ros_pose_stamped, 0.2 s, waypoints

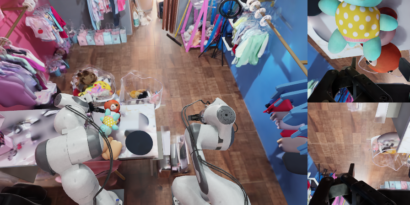R 345 -311 412, 48 0 -88, -1 100 0, 88. L 561 302 205, 31 -42 -85, 44 86 -26, 72. Camera -136 -31 1270, 57 -3 -82, -6 -100 0
right_pose: {position: {x: 0.3452, y: -0.3110, z: 0.4116}, orientation: {x: -0.005, y: 0.969, z: -0.001, w: 0.249}}
right_gripper: {position: 0.0876}
left_pose: {position: {x: 0.5607, y: 0.3017, z: 0.2047}, orientation: {x: 0.196, y: 0.942, z: -0.182, w: 0.201}}
left_gripper: {position: 0.0724}

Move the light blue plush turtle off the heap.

left_pose: {position: {x: 0.5707, y: 0.2972, z: 0.1988}, orientation: {x: 0.202, y: 0.940, z: -0.189, w: 0.199}}
left_gripper: {position: 0.0721}
